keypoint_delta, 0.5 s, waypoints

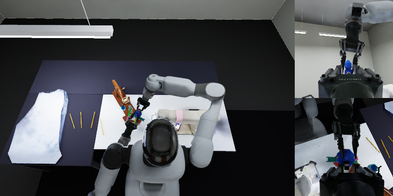R -66 1098 524, -36 91 -20, -87 -25 42, 25. L -77 1082 500, 42 -35 84, 90 9 -42, 31. Camera 1427, 0 87 50, 100 0 0

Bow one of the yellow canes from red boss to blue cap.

R514458503513507508491498507 L477516466480502511516508495
